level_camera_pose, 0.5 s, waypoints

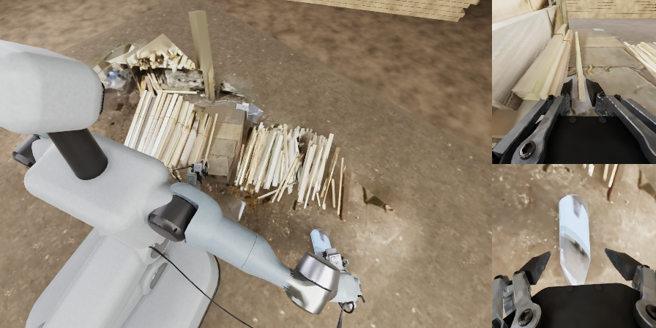R 375 1183 197, 13 88 46, 97 -21 11, 101. L -240 1194 722, 12 39 91, 99 0 -13, 25. Camera 1290, 0 86 51, 100 0 0
R594796299513588546597479511101 L440798431512539591599500487025

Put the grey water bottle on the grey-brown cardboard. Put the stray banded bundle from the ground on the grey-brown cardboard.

L438771436512538592599500487025
